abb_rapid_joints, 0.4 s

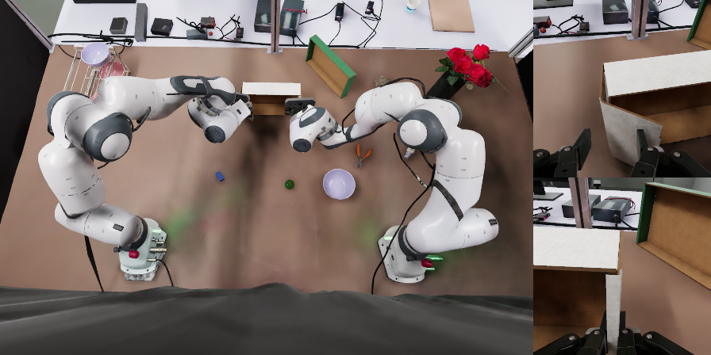R joints 12 48 34 -106 -124 124 129, 619 -107 62, 87 -2 -50, 2 -100 7, 10. L joints -18 23 -20 -122 118 153 -132, 557 148 130, 75 -15 -64, -20 -98 1, 51. Camera -147 4 1219, 32 2 -95, 3 -100 -1
T_ROB_R: MoveAbsJ [11.8,48.4,33.9,-105.6,-124.3,123.7,128.7], vmax, fine, tool0;
T_ROB_R: g_MoveTo 10.2;
T_ROB_L: MoveAbsJ [-18.1,23.0,-19.7,-121.6,118.4,153.1,-131.6], vmax, fine, tool0;
T_ROB_L: g_MoveTo 51.2;

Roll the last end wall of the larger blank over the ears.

T_ROB_R: MoveAbsJ [11.9,48.4,33.9,-105.9,-124.5,123.6,129.1], vmax, fine, tool0;
T_ROB_R: g_MoveTo 0.2;
T_ROB_L: MoveAbsJ [-18.4,34.7,-18.5,-111.2,121.1,151.5,-131.0], vmax, fine, tool0;
T_ROB_L: g_MoveTo 42.4;
